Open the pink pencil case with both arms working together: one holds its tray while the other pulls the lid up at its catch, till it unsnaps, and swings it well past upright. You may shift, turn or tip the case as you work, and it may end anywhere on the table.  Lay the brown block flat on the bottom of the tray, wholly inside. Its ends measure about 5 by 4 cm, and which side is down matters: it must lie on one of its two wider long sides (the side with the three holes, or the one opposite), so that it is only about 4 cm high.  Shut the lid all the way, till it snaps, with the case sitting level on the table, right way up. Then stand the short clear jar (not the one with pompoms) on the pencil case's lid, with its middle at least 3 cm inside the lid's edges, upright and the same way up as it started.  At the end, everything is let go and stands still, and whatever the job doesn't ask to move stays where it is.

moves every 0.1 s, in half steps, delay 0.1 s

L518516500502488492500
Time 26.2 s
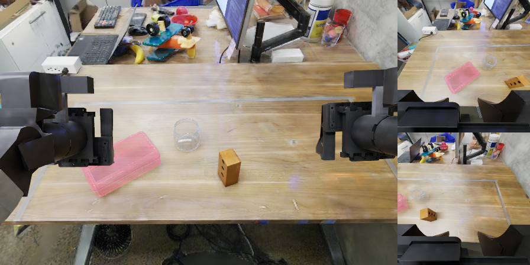C547 R566606334499566575600499502072 L443606331499565576600502499074

L536532503504476484500
L556560514509456471500
L562586523510438459500
L554594533514426452491
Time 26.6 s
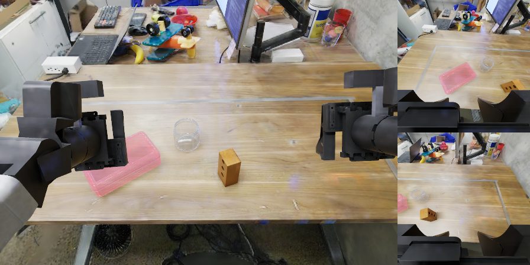C547 R566606334499566575600499502072 L450610332497563578600495508074

L544586541520420449491
L536576548527420449493
L534572547531422448500
L528566546536422445493
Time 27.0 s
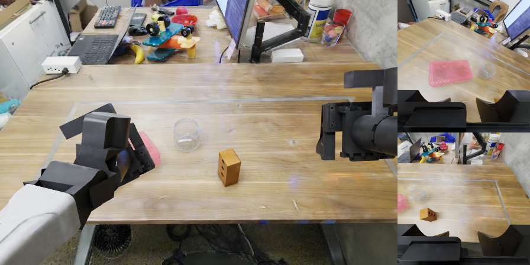C547 R566606334499566575600499502072 L460624335485560579588472537061

L522564544541422442500
L511556540546424439500
L504550536550426438500
L494540532549432440500
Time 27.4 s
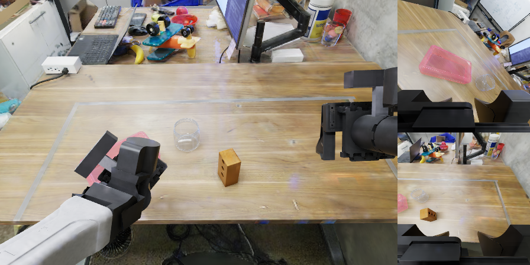C547 R566606334499566575600499502072 L466634341473552581562445556057

L489530528551438442500
L480522524553440441500
L473520516556440439500
L462516513556444439500
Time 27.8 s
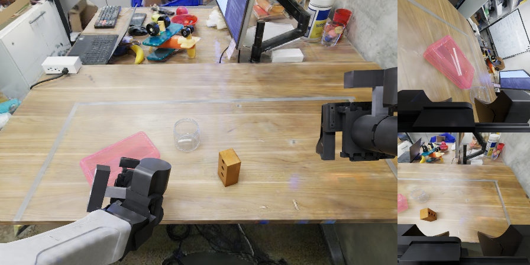C547 R566606334499566575600499502072 L465640344461542582527420554057

L452512511555448441500
L450502511548460454500
L454496510539468464500
L464492506526478477500
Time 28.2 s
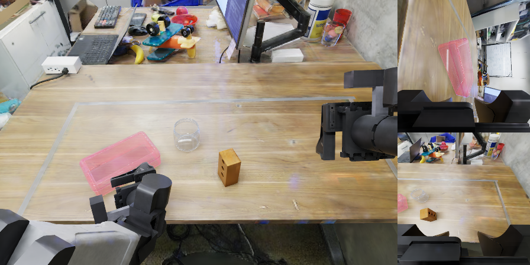C547 R566606334499566575600499502072 L461643347453535581495407537057

L475496502515486487500
L482506496505492495500
L483518492500492500500
L482522489496494501500
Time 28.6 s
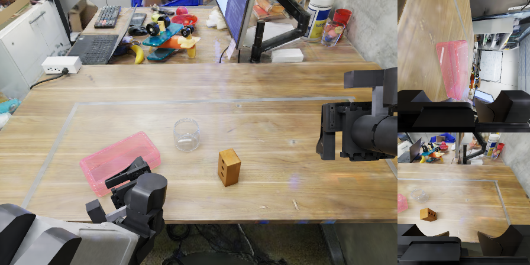C547 R566606334499566575600499502072 L460639349452530582486405526057

L482526488496494501500
L486524488495496503500
L492518492495496503500
L497508497
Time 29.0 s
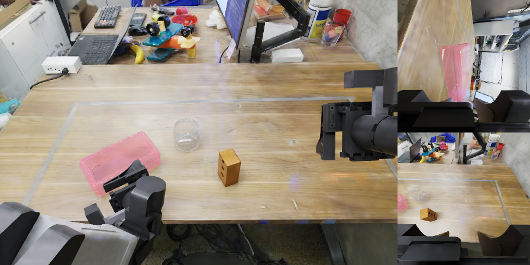C547 R566606334499566575600499502072 L458642347450531581485405527057

hold
hold
hold
hold
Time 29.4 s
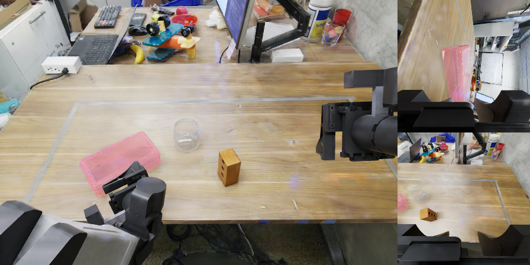C547 R566606334499566575600499502072 L457642347449531580485405527057

L494514509500496500500
L486528515500490500500
L478534523500488500500
L476520531502488499500
L480498532509490496500
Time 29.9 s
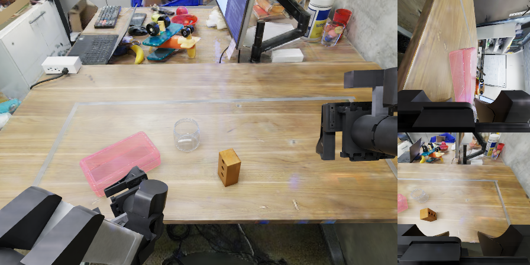C547 R566606334499566575600499502072 L455649348445533577486406531057

L486484534512494495500
L491484529511498496500
L492486527507500498500
L496488524505502497500
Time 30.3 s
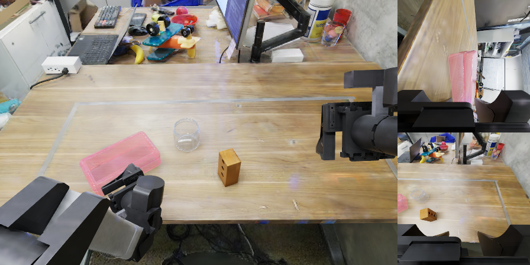C547 R566606334499566575600499502072 L451650351442532575484405528057

L498488524
L500492525504506499500
L500494525502506499500
L503496521502506500500
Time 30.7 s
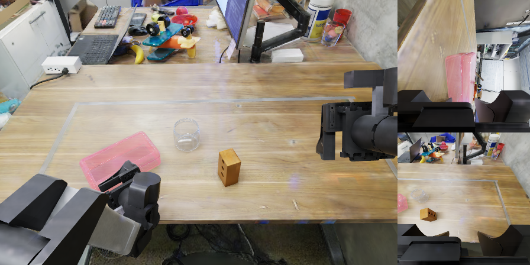C547 R566606334499566575600499502072 L449649353441531574483405526057

L508494518502506500500
L510492517502506500500
L511492515500506500500
L509492513500506498500
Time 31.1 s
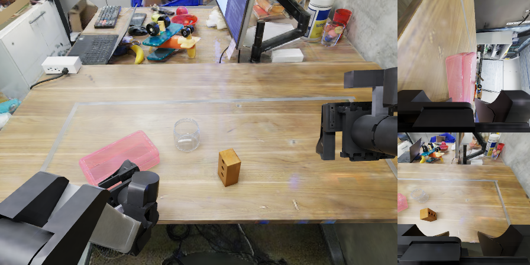C547 R566606334499566575600499502072 L449649354441531574483405526057

L509494513500506498500
L508496508500506500500
L505498505
L503500503
